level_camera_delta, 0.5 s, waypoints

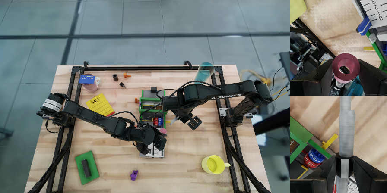R 161 779 248, -2 100 -2, 66 0 -76, 20. L 70 787 168, 76 63 14, -57 56 60, 30. Camera 937, -1 91 42, 100 1 0

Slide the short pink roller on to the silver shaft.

R500500500500499501480 L517495517511500500470
